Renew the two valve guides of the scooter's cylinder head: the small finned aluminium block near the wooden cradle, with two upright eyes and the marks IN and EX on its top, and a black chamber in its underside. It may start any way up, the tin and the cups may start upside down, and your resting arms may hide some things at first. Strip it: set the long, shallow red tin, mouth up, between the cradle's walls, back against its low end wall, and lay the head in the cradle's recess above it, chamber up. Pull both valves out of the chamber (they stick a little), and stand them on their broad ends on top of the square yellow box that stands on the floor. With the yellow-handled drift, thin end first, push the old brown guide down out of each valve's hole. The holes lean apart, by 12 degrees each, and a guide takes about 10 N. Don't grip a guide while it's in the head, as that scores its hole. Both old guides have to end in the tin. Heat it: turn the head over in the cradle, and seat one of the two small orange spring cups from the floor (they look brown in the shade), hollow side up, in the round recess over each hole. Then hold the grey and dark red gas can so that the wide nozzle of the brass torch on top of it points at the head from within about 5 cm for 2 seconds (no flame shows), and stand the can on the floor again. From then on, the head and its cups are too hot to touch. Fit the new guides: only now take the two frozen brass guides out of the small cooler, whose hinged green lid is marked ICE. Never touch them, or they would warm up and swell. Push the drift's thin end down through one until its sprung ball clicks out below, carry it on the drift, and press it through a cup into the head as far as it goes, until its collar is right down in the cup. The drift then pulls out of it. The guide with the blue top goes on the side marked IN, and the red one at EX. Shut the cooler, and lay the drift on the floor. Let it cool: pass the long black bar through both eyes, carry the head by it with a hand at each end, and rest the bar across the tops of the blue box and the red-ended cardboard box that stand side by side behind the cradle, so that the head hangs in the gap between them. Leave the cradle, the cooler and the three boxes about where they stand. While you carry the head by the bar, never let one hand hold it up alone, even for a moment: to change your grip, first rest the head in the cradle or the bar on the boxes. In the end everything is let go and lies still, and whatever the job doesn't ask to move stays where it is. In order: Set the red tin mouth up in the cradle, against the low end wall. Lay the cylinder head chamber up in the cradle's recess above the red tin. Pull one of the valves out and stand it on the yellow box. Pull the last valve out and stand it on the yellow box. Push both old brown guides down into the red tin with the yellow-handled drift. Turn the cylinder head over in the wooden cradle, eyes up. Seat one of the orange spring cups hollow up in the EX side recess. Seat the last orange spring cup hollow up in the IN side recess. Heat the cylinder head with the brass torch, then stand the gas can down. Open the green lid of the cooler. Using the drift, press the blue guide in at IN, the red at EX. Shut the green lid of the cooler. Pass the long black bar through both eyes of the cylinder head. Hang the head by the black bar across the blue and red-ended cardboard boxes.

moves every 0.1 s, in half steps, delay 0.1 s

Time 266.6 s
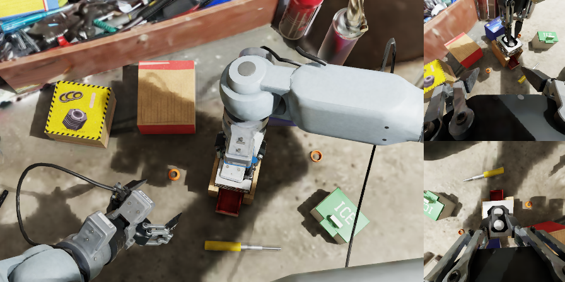C575 R512766303496598479402500520032e599667298 L479749290548570552574500433090e384632224

R502510502
R502510500
R501512496
R501516496e492488511
R499512494e494482515
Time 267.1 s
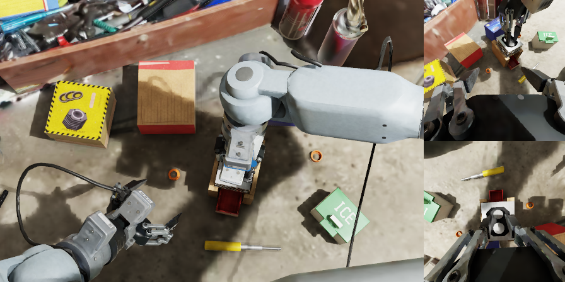C575 R512768303495598479402500520032e598665300 L479749290548570552574500433090e384632224

R502504502502500498468
R500500502502500500468
R498500500500498500479
R500500500500500500479
R500500500500500500479
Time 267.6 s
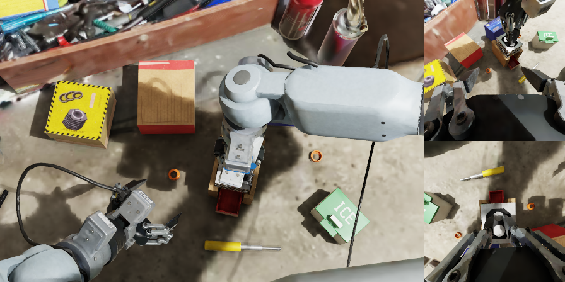C575 R512769303496598480402500519021e597663302 L479749290548570552574500433090e384632224

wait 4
R500488502
R501476504
R501456508
R500444512
R500434516e510448528
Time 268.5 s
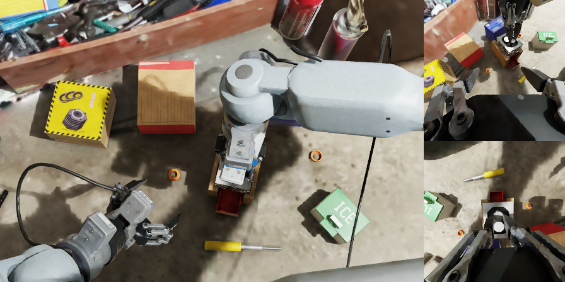C575 R512764303496598479402500519021e599660303 L479749290548570552574500433090e384632224

R502428516e510438532
R502450512
R499456510503502510490
R495448503499506520490
R490456503499508532490e574474478 L496494497496498485460
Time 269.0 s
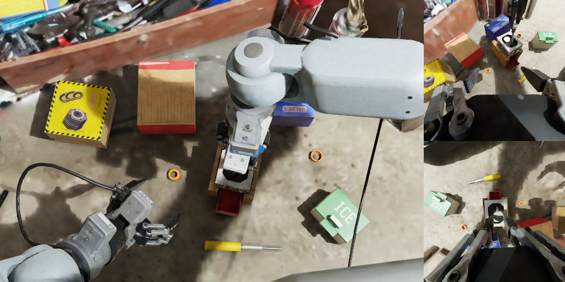C575 R512750306491597479402495521021e604651306 L479749290548570552574500433090e384632224

R482474496503508539490e577488466 L492490497490496470460
R494490487501510536490 L477492503488494468460
R489492480499510536490 L477492507490494468469
R486490484499510536490 L477490507492492469481
R488490484499508538490 L475492505492492469491
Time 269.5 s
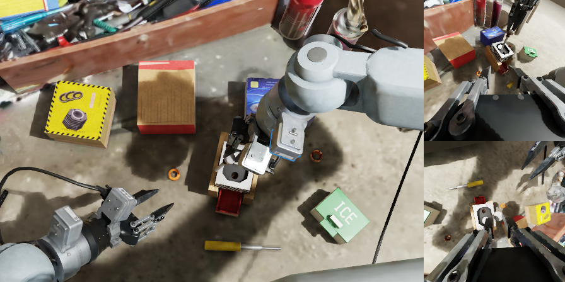C575 R508744305458589483411463528021e622650296 L480745288565559548572473436036e383630222

R490492486499510538490 L478494501490494468500
R492494487499510536490 L478496501490496468500
R490492486499510536490 L480494501491496466500
R490492486499510538490 L478496501491494466500
R492496487499510536490 L480496501490494468500
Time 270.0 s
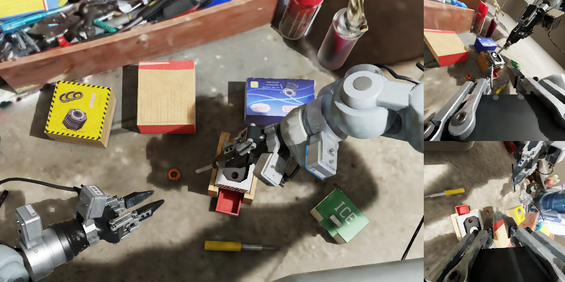C575 R503740302428568488432435534021e635652284 L477741288579540547561446443031e384633223

R493500489499512536490 L480496499488494468500
R491498491499512536490 L482494499490494468500e510536499
R493500489499510534490 L480496499490496468500e512542498
R493498491499510536490 L480496499489496466500
R491500491499510536490e493544467 L480496501488494468500
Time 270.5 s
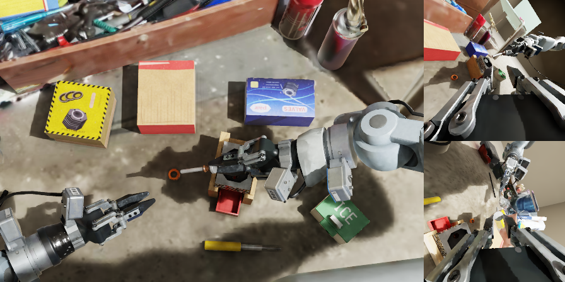C575 R499736299407536496465414538022e638658274 L473737287586515548540422452031e387643225

R491502489497510536490e484548469 L482498499488494468500
R489500490497510536490 L484496498491494466500
R491502493499510536490 L484496500491494466500
R489500492499512536490 L484496498488496468500
R493506493498510526490 L501498508493498481500
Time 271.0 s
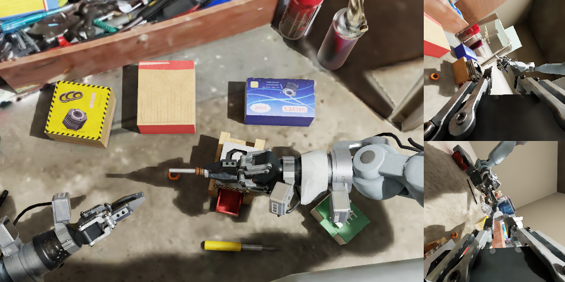C575 R496733297400505503497408540022e633668269 L471734287586494551517410460031e391652227

R497508494498506514490 L516500516497498494500e510520489
R498504500501504510490e483512508 L521494521499498496500e506514487
R496502501501502508490e482508514 L518492517
R496506497501500506490 L514496512501498496500
R498502500501502506490 L513496510
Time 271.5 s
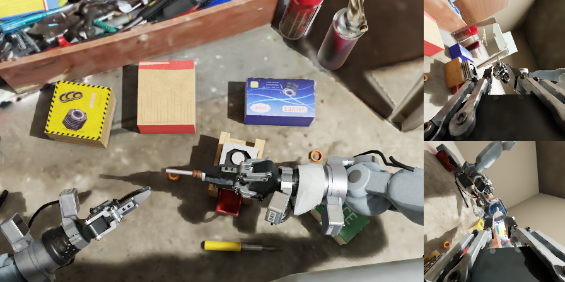C575 R495733296401491507511409540022e628674268 L474734290585489552511408463031e393657226

R496504497499502506490 L513498510498500498500
R497504495 L510498512
R496504497499500504490e488504510 L512494514500500498500
Re490500515 L509496509e504508488
R498504500 L503498506e502506486
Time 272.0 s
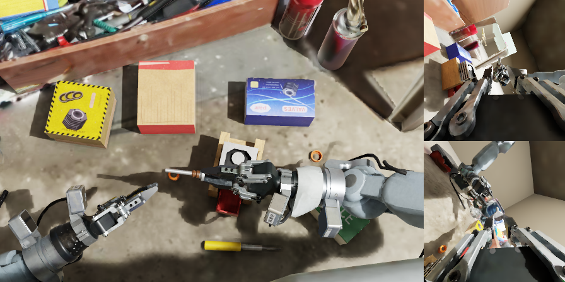C575 R495733295401486508516410540022e626676268 L478733291585488552509408463031e394658226

L497500506
hold
hold
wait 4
L516498512
L529496520498502500500
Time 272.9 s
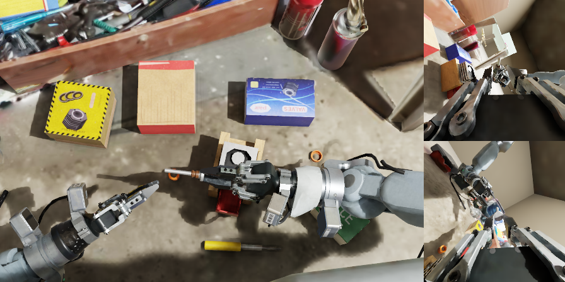C575 R495733296401486508516410540022e625676269 L478734293584489553510407464031e394659225

L531488523
L525490520
L522492515
L520492513
L514492512
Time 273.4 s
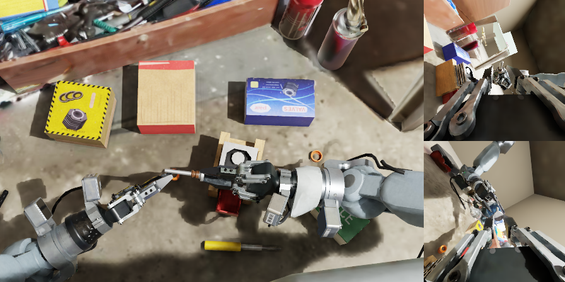C575 R495733296401486508516410540022e625675270 L484733297585489552509407464031e395661227

L515494510e503506492
L515494510e503506490
L515494510
L515494508
L510494503
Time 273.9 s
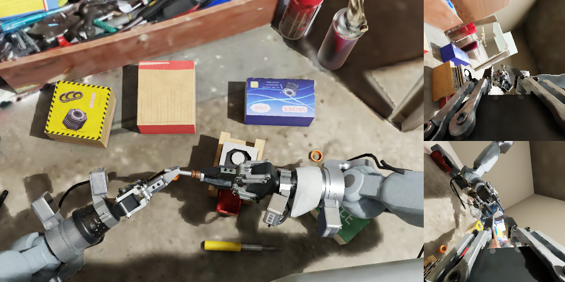C575 R495733296401486508516410540022e625675270 L487732299585489552509407464031e396662227

L504496503502502500469
L502496502502500500469
L499496504500500500480
L499498504500500500494
L498500502500500500494
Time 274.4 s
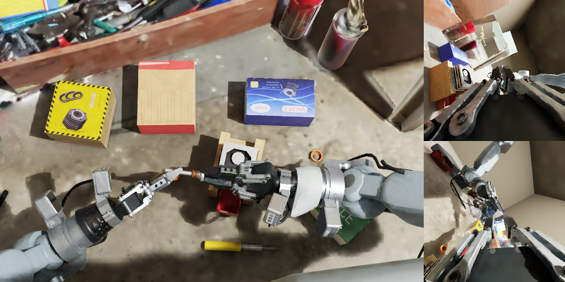C575 R495733296401487508515409540022e625675270 L488732299585488551509407464007e396662227

L498500502500500500494
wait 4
R500500498500500502514
R500500500500500502511
R498502500500500500509
L504498499
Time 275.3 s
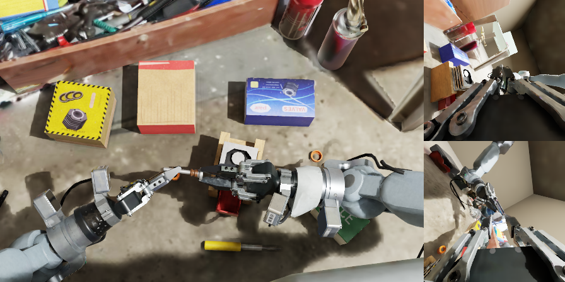C575 R495733295401486508516410540031e626675269 L487732299585489552509407464007e396662227

L504498499
L504498499
L504498499
R531506498
R561510496
R569518496499500496500
R540524502501498478500 L481510518504502517494
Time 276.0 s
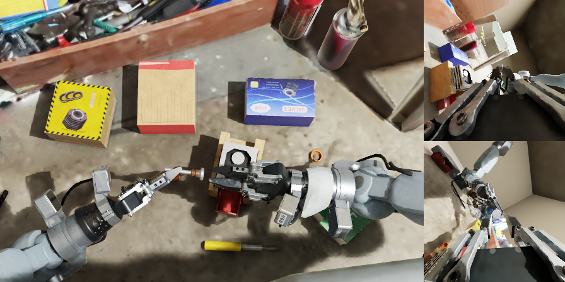C575 R503734296401486508516409539031e629672269 L488732299585488551509407464007e395660227

R515524506501496466500 L462520537508502531494
R508510515503494464500 L444520553509502538494
R504508513505494464500e533444523 L450520552509504538494
R504510513505494462500e527446522 L451520550509504538494
R503512508503492462500 L451522550507504537494
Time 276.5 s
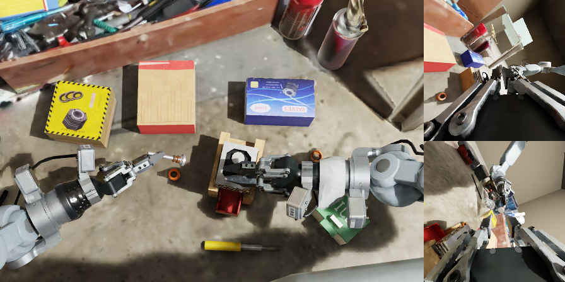C575 R506742298402521505483409538031e637662271 L477738310587513548536417457007e391653229

R502510512503494464500 L451522548507504537494
R504510515503494464500 L451520550509504538494e490478501
R504512513503494462500 L451520550509504536494e492482499
R504512515505494462500 L450518554509502536494
R504510513503492464500 L448520551509502538494
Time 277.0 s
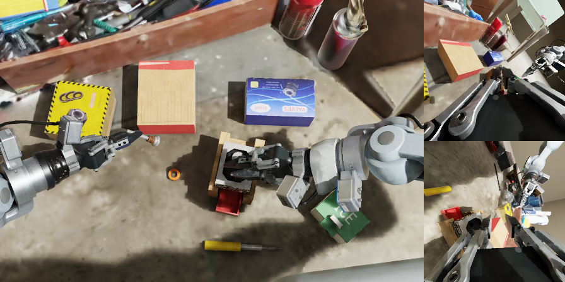C575 R508747301414550501453419535031e640654275 L466744320581536546557434451007e389647231

R504512513503494464500 L448518551509502538494
R500512514505494464500 L453520550507504535494
R499512510503492464500 L453520548507504535494
R500514514503492462500 L451522550507504537494
R502514516505494462500e458510541 L451522550507504537494
